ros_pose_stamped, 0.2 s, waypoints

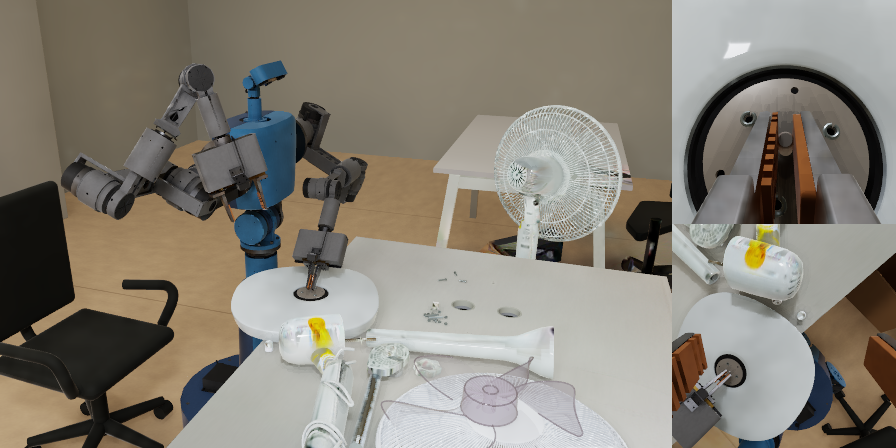R 220 -484 371, 30 4 -95, -66 -71 -24, 68. L 249 -200 70, 2 -70 -71, -100 -1 -1, 6. Camera 863 -1675 826, -32 88 -34, 94 34 0
right_pose: {position: {x: 0.2202, y: -0.4839, z: 0.3709}, orientation: {x: -0.915, y: 0.372, z: -0.135, w: 0.075}}
right_gripper: {position: 0.0680}
left_pose: {position: {x: 0.2494, y: -0.2004, z: 0.0703}, orientation: {x: 0.657, y: -0.651, z: 0.274, w: 0.263}}
left_gripper: {position: 0.0058}

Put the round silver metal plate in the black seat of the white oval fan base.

right_pose: {position: {x: 0.2199, y: -0.4838, z: 0.3706}, orientation: {x: -0.916, y: 0.371, z: -0.135, w: 0.074}}
left_pose: {position: {x: 0.2483, y: -0.2008, z: 0.0666}, orientation: {x: 0.659, y: -0.649, z: 0.275, w: 0.262}}
left_gripper: {position: 0.0176}
